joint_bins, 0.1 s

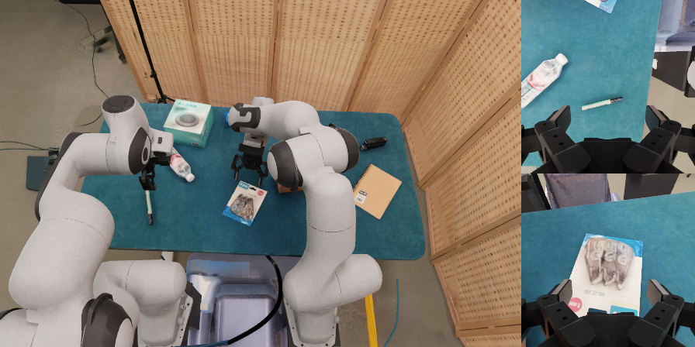R joints 13 36 4 -104 20 100 157, 434 -28 78, -68 18 -71, 26 97 0, 85. L joints 1 -41 0 -154 1 113 45, 331 258 311, 0 2 -100, -100 -2 0, 85. Camera -153 -44 1174, 49 -3 -87, -1 -100 3

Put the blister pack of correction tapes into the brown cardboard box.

128 128 127 128 128 128 128 255 128 128 128 128 128 128 128 255
